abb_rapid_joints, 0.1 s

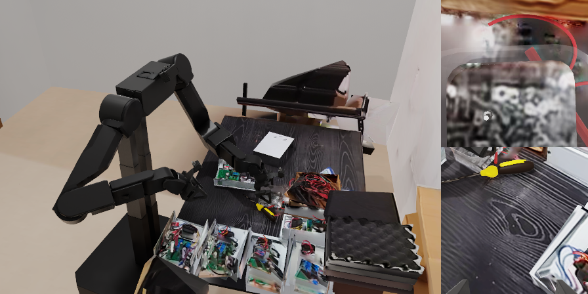R joints 1 59 26 -131 -49 -2 41, 417 -184 238, 55 56 -62, 71 -70 0, 49. L joints 24 -8 -39 77 20 47 -64, 600 129 41, 45 9 -89, 20 -98 0, 99. Torso joints 40. Base. Camera 933 -1241 1244, -32 76 -56, 92 38 0
T_ROB_R: MoveAbsJ [1.4,58.9,25.9,-131.5,-49.3,-2.2,41.0], vmax, fine, tool0;
T_ROB_R: g_MoveTo 49.3;
T_ROB_L: MoveAbsJ [23.6,-8.3,-39.3,76.7,20.2,47.0,-63.7], vmax, fine, tool0;
T_ROB_L: g_MoveTo 98.8;
Set_torso [40.0];
Set_base [0.0,0.0,0.0];

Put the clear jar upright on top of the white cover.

T_ROB_R: g_MoveTo 50.3;
T_ROB_L: MoveAbsJ [23.7,-7.9,-38.9,75.0,21.1,46.1,-62.1], vmax, fine, tool0;
T_ROB_L: g_MoveTo 100.0;
